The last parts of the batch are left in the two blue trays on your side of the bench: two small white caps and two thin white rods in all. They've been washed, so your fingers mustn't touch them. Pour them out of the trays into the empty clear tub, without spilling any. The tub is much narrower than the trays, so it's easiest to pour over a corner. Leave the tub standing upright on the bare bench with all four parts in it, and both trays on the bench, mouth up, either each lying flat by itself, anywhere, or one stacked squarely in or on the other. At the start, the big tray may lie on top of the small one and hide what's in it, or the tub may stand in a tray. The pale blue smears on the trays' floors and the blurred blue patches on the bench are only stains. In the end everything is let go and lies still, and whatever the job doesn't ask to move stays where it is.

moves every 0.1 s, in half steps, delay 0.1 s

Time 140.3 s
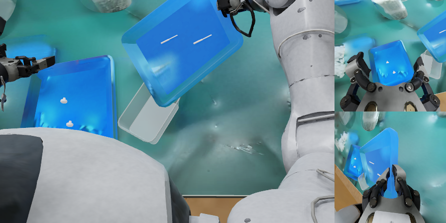C562 R497663400442566548581540543006e535632290 L386654371519561577598496478120e373646249

R492486487509500493496
R494488487507500493496
R497486488505502493496
R493484489508500495496
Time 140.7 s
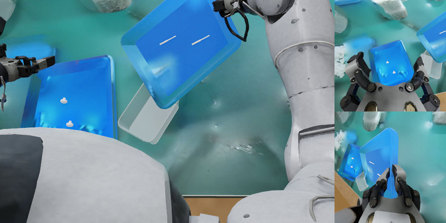C562 R495660398445566552583533545006e536635286 L386654371519561577598496478120e373646249

R495486489508500495496
R495488489506500495496
R495486489506500495496
R495486489507500493496
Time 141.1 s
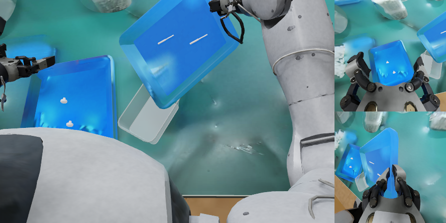C562 R494656396447565555584528547006e536636284 L386654371519561577598496478120e373646249

R495488489507500493496
R493488489506500495496
R493486489506500495496
R492486487508500495496
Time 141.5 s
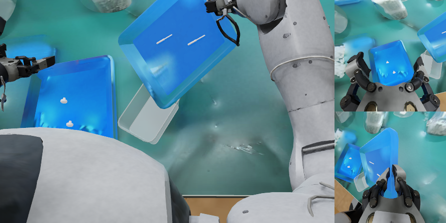C562 R492653394450564558585522548006e537637282 L386654371519561577598496478120e373646249

R495492489506500495496
R497496492
R500498496
hold
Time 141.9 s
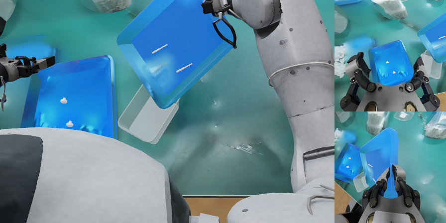C562 R491650392451563560585519549006e538637280 L386654371519561577598496478120e373646249

R502504498
R502504498
R502504498
R502504498
